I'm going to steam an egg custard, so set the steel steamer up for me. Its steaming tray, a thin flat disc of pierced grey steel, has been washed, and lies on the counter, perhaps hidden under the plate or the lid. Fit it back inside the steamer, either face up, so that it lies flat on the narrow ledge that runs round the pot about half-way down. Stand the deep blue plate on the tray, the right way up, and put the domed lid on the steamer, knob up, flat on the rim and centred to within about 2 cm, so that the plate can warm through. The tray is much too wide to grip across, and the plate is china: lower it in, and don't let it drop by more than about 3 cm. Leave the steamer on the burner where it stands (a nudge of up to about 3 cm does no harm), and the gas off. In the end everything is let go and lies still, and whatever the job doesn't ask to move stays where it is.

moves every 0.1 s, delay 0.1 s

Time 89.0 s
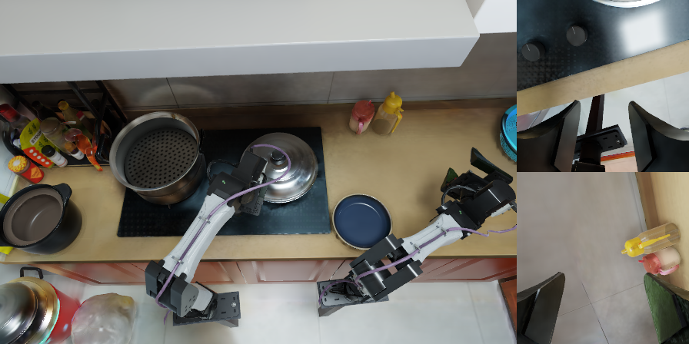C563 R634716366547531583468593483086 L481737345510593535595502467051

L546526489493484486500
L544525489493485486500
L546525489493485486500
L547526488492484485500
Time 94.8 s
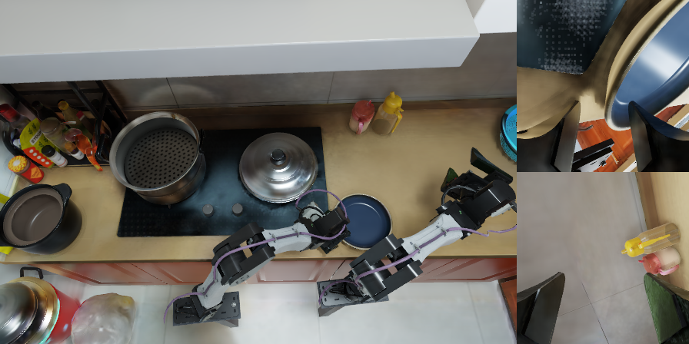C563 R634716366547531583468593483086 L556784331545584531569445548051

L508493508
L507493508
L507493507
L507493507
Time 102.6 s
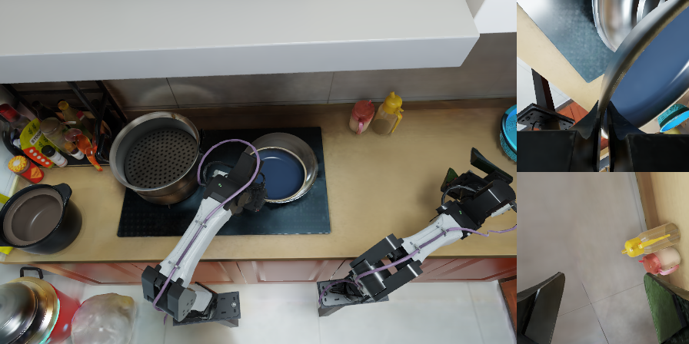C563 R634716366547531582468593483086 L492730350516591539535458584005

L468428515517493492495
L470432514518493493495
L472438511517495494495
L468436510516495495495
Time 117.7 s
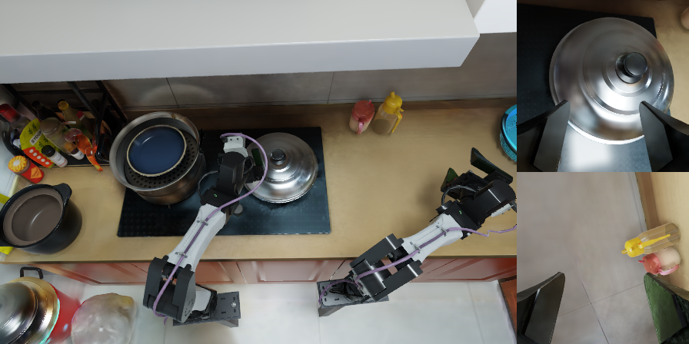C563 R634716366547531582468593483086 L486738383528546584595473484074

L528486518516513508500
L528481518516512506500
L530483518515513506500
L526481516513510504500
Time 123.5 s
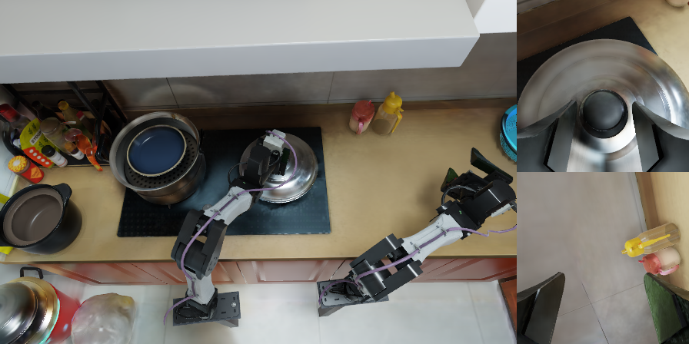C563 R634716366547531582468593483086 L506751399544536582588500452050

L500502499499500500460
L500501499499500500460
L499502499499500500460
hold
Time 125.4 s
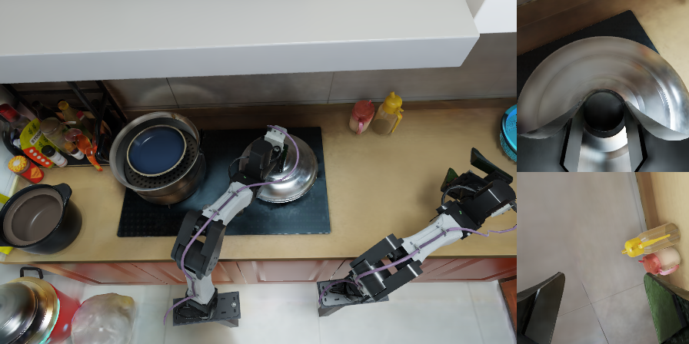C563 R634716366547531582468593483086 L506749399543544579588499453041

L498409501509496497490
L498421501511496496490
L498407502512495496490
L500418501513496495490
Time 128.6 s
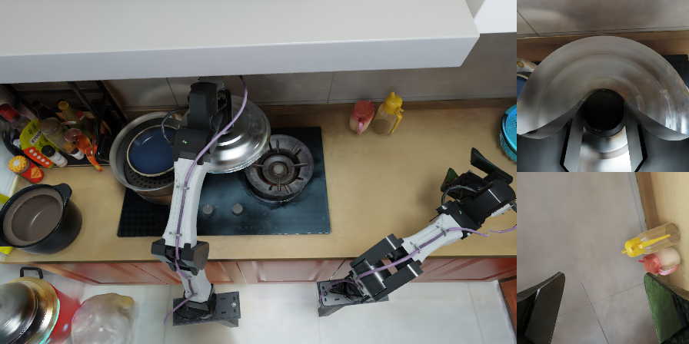C563 R634716366547531582468593483086 L462690399505549587600500494041

L464464495514495500490
L459465494514494500490
L468459495516496500490
L466456495517496501490
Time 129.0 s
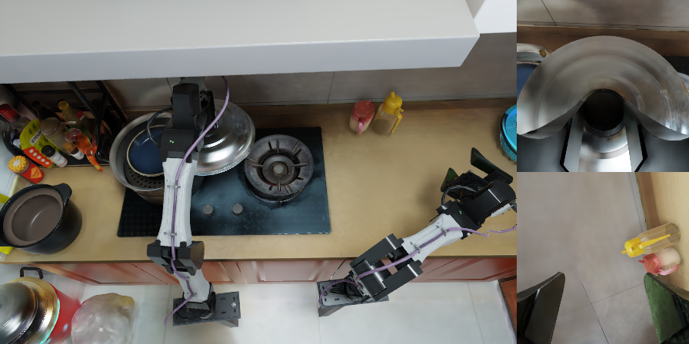C563 R634716366547531582468593483086 L450693399498553585600500503041

L466456496518496501490
L460457496518496501490
L469456498518497502490
L468456499519497503490
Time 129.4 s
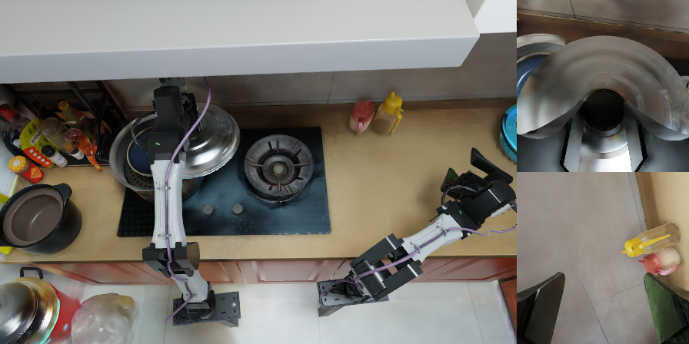C563 R634716366547531582468593483086 L438695398491554584599499511041

L469457499519497503490
L463459499519496503490
L470456499519497503490
L468455499519497504490
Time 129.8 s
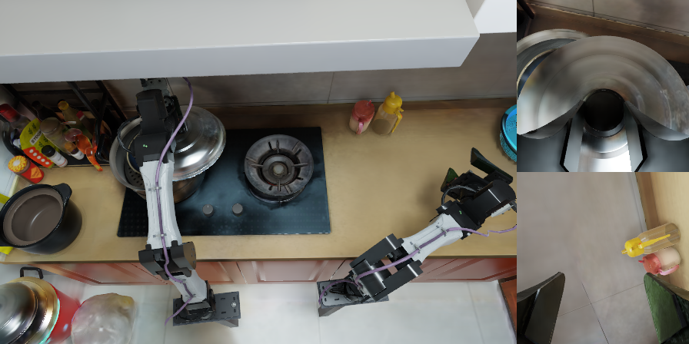C563 R634716366547531582468593483086 L427697398485555583598498519041

L471455500519498505490
L471457500519498505490
L471458500518498505490
L476458500518499506490
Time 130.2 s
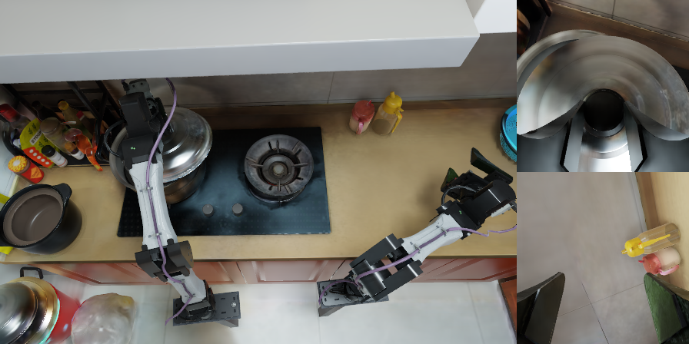C563 R634716366547531582468593483086 L416699397480554582596496526041

L482456501518500506490
L482458501517499507490
L482459500515499508490
L482461499515499508490
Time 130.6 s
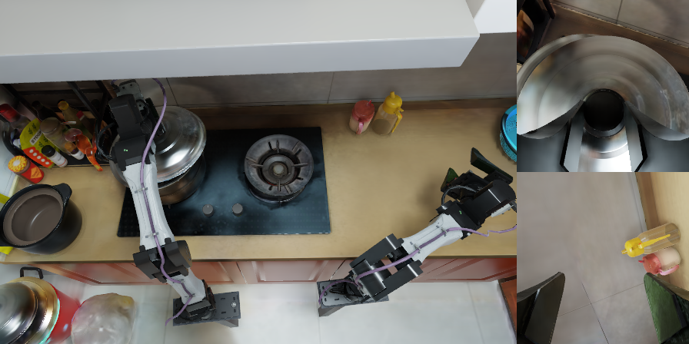C563 R634716366547531582468593483086 L412698397480552583596494527041

L484462500515499508490
L487462502515499508490
L488462502515500508490
L489460503515500508490
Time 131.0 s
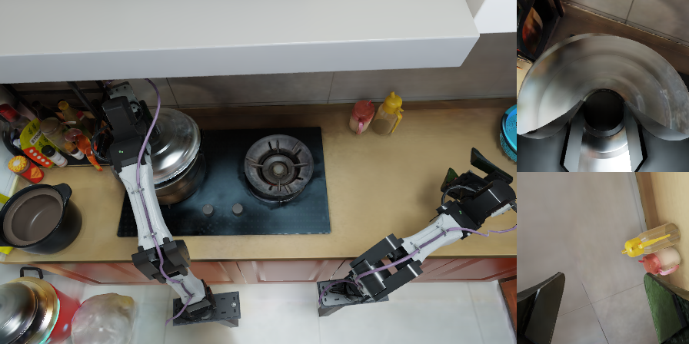C563 R634716366547531582468593483086 L408699396477553582595494530041

L491460503515500508490
L494460504515501508490
L495460504515501508490
L495460504515501508490
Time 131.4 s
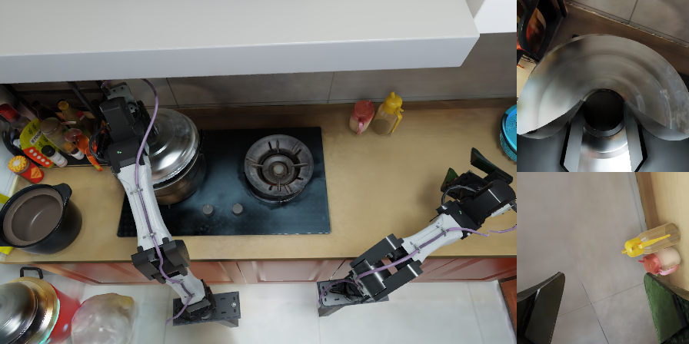C563 R634716366547531582468593483086 L406699396476552582595494531041

L495460504515501508490
L496462504515501507490
L497464503513501506490
L498469502511501505490
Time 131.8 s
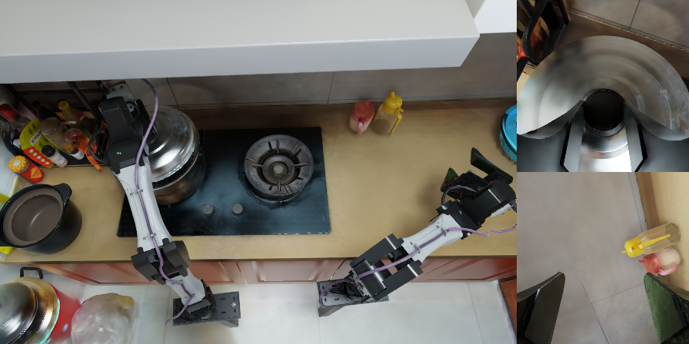C563 R634716366547531582468593483086 L406696396475548584595496530041

L499476504509501503490
L499485505506500502490
L500492505504500501490
L500496503
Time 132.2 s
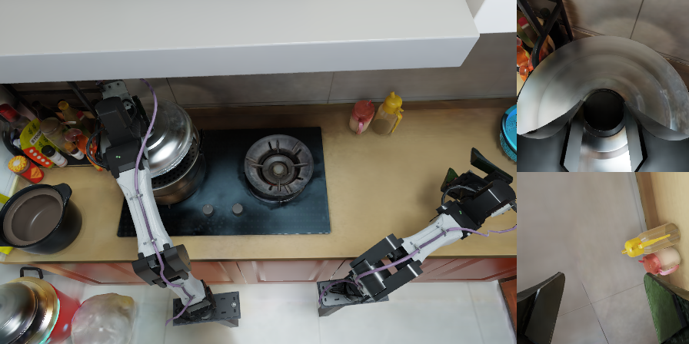C563 R634716366547531582468593483086 L405690396474541587595497530041

L501498502
hold
hold
hold
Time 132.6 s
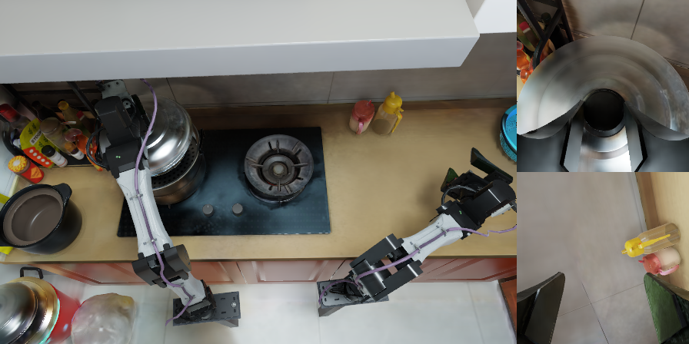C563 R634716366547531582468593483086 L405689397473539588595498530041

L501511501499500499490
L500520500497500499490
L500530500497500498490
L500534499496500498490
L501524500
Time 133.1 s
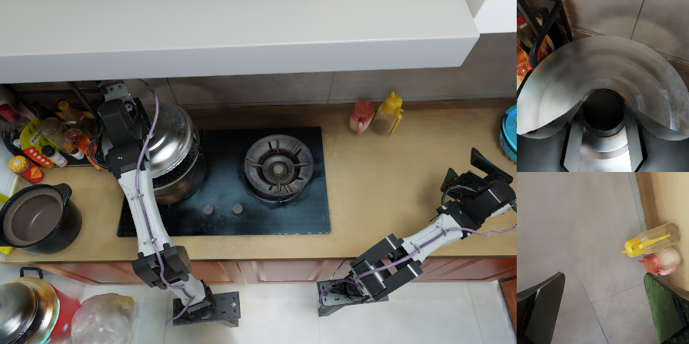C563 R634716366547531582468593483086 L405695397474542587595497530041

L501517500
L501512500
L501513499
L501514499
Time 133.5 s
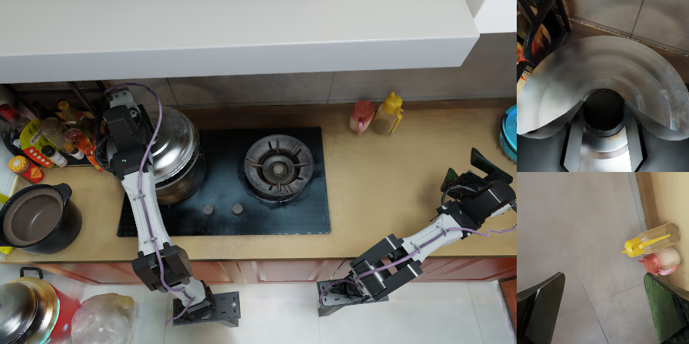C563 R634716366547531582468593483086 L405701397474543586595497530041

L501512500
L501511500
L501508499
L501508498
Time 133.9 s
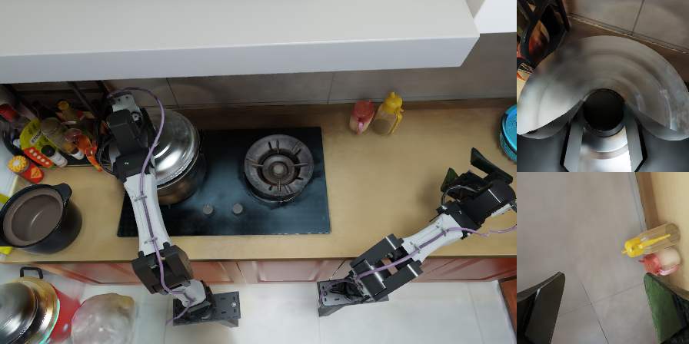C563 R634716366547531582468593483086 L405705397474543587595497530041

L501509498
L502511498
L502509498
L502507498
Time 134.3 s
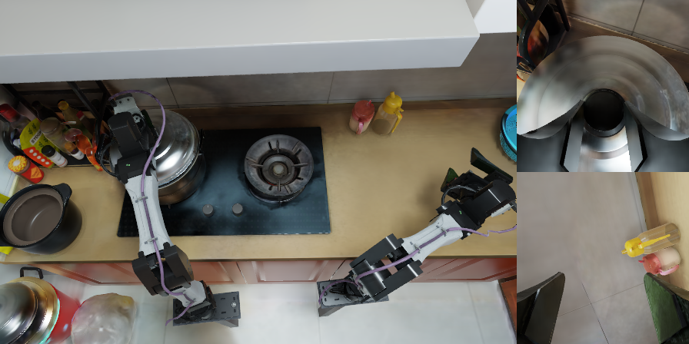C563 R634716366547531582468593483086 L405706398474542587595497530041

L501504498
L501505497
L502505497
L502506497
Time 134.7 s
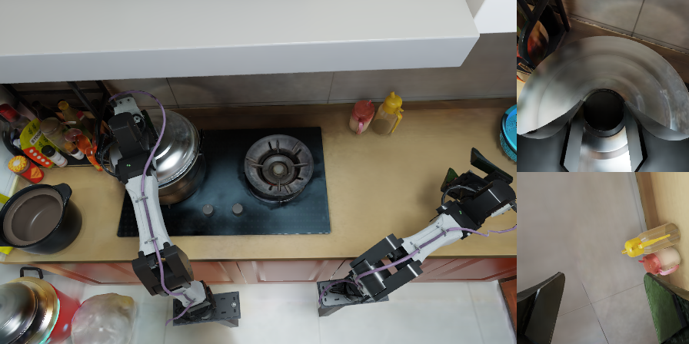C563 R634716366547531582468593483086 L405707398474542587595497530041

L502505497
L502506497
L501506498
L501507498497500499490
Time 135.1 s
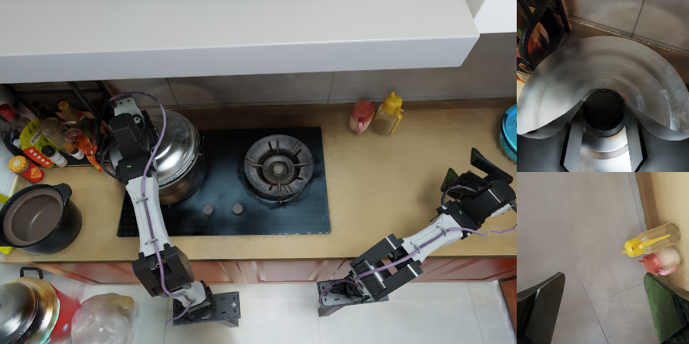C563 R634716366547531582468593483086 L405706398474540588595497530041

L501507498497500499490
L501506498497500499490
L501506498497500499490
L501506498497500499526
L501506498497500499526
L501506498497500499523
L500508499497500499500
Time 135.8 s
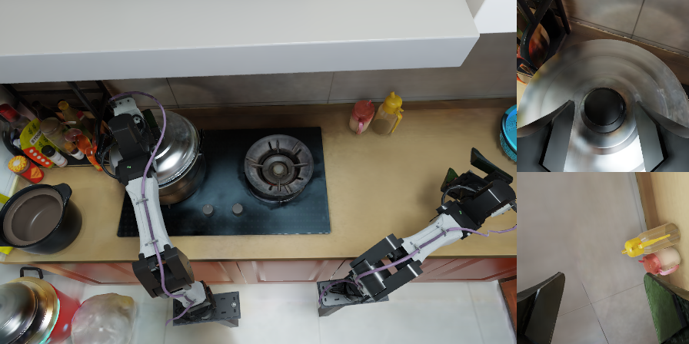C563 R634716366547531582468593483086 L405705397474540588595497530065

L500511500496500499500
L500511500496500499500
L500511500496500499500
L501498496497500499500
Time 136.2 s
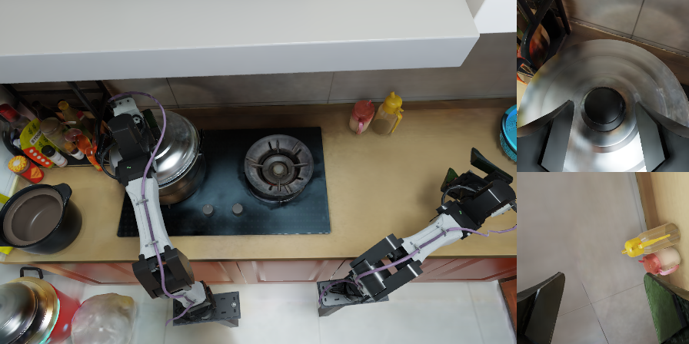C563 R634716366547531582468593483086 L405705397474540588595497530066

L502485491
L506473478497500499500
L511469465496500499500
L514479455494500498500
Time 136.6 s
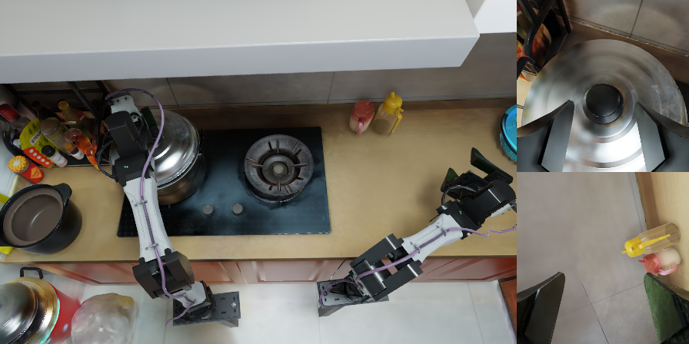C563 R634716366547531582468593483086 L406700394474542587595497530066

L515485448494500498500
L515490450494500498500
L514495451494500498500
L513502453492500498500
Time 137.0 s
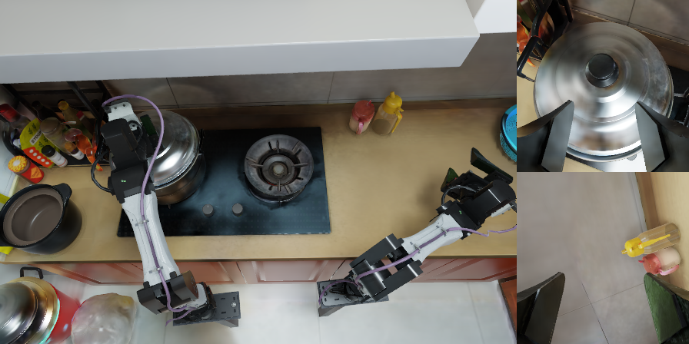C563 R634716366547531582468593483086 L411692380474544586595497530066

L511506456492500498500
L507510468492500498500
L506512473493500498500
L505514477493500498500
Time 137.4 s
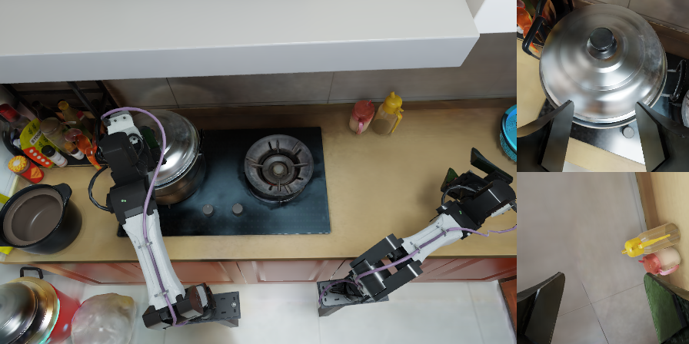C563 R634716366547531582468593483086 L415689368475547585595497530066

L505513477493500498500
L504511479494500498500
L503510482494500499500
L502510485495500499500
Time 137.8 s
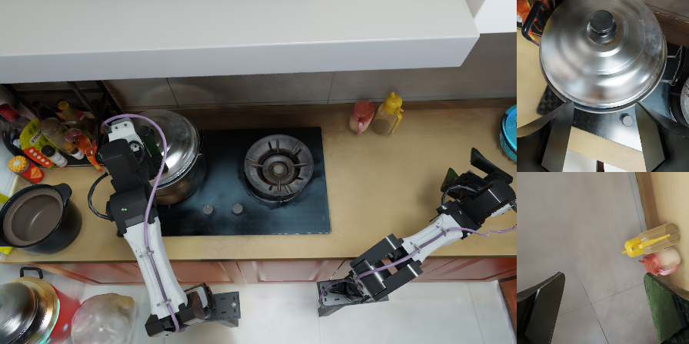C563 R634716366547531582468593483086 L416690362476550583595497530066

L502509487495500499500
L502507487496500500500
L502506487497500500500
L502505488
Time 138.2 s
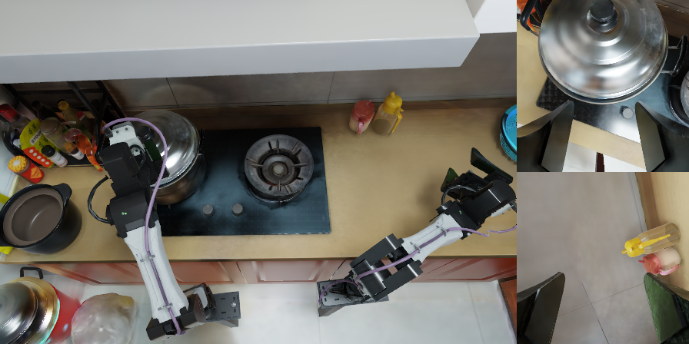C563 R634716366547531582468593483086 L417691359476552582595496530066

L501505491
L500508494497500500500
L499510496496500500500
L498510497496500500500
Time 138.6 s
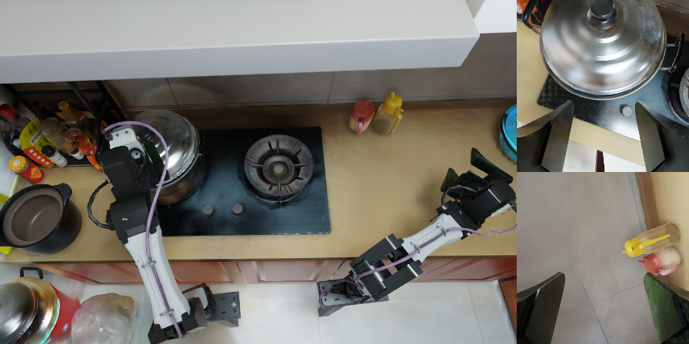C563 R634716366547531582468593483086 L418689357476552582595496530066

L498509498497500500500
L498508499
L499508499
L499506499
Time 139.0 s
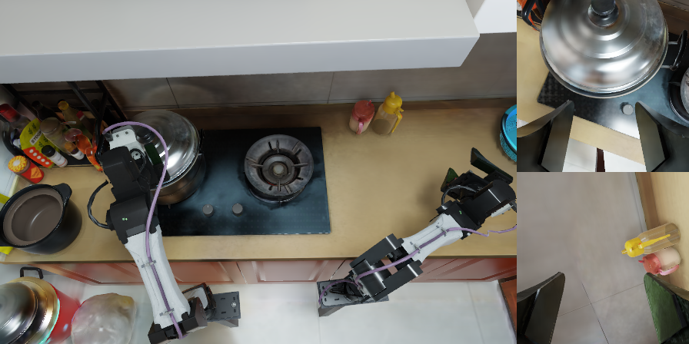C563 R634716366547531582468593483086 L418690356476553581595497530066

L499504499
hold
hold
hold
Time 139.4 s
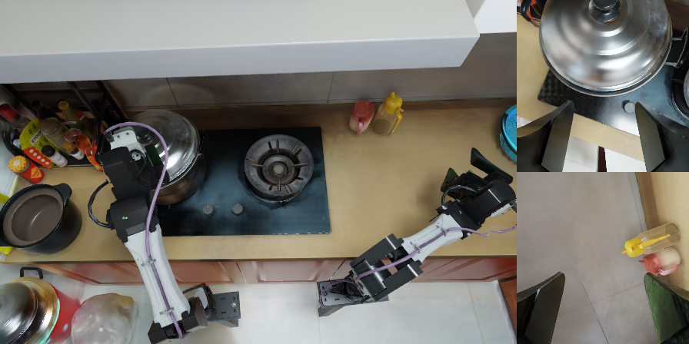C563 R634716366547531582468593483086 L418692356476554580595497530066

L501498500
hold
hold
hold
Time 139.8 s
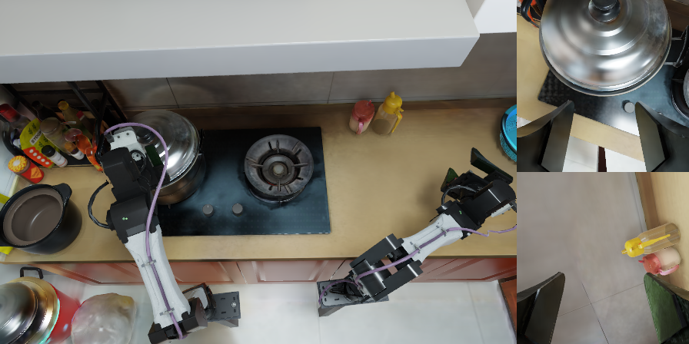C563 R634716366547531582468593483086 L418692356476554581595497530066

hold
hold
hold
hold
